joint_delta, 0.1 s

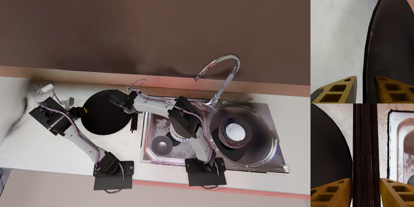R joints 58 122 98 -50 27 57, 312 125 294, 52 -4 -86, -6 -100 1, 32. L joints 52 133 87 -63 55 48, 328 433 227, 53 -64 -55, -2 -66 75, 19. Camera -163 36 1095, 52 -3 -85, -4 -100 1

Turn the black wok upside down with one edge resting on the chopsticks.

R500500500500500500468 L501490499508496494501
